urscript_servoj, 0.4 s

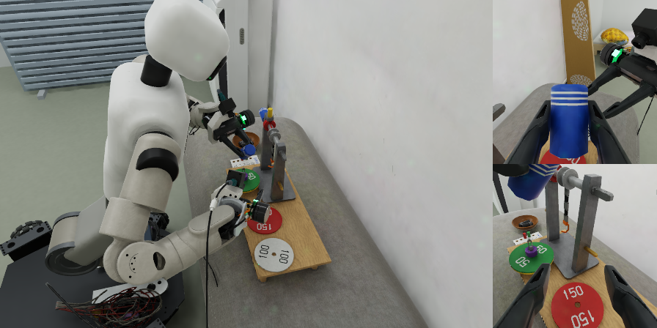R joints 24 -50 -13 -41 41 31 6, 198 -158 244, 61 77 -20, 79 -61 3, 46. L joints -44 19 -56 -32 -34 6 32, 209 -80 300, 36 -93 -12, -93 -36 -4, 28. Camera 41 -712 827, 19 73 -66, 97 -25 0
servoj([0.4230, -0.8710, -0.2299, -0.7130, 0.7088, 0.5403, 0.0989]) # right
rq_move(0) # right
servoj([-0.7666, 0.3400, -0.9801, -0.5529, -0.5997, 0.1062, 0.5588]) # left
rq_move(98) # left

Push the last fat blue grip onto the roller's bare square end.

servoj([-0.8753, 0.2894, -1.0400, -0.4367, -0.5665, 0.0621, 0.5935]) # left
rq_move(255) # left
